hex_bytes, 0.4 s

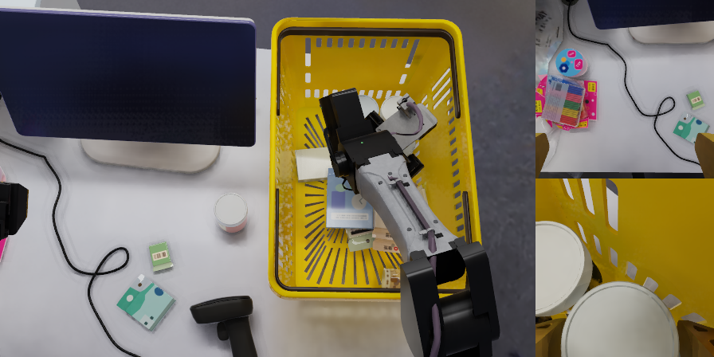R 214 1028 423, 52 74 43, 62 2 -79, 63. L -360 773 254, 5 89 46, 99 1 -12, 94. Camera 1088, 0 94 33, 100 0 0

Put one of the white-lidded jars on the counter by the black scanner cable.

7FB7FD80B80C7FF804C1E800800800800800800000
